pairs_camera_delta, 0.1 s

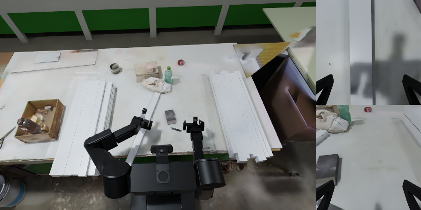R 248 117 1280, -1 -55 83, 100 -3 -1, 99. L -102 140 1338, 19 16 97, 94 25 -23, 99. Camera 1273, -2 -55 -84

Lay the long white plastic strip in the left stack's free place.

R: grip=-1 | L: position x=-19 y=+5 z=+6 rotation rx=-2.4 ry=-3.2 rz=+0.9 grip=-1
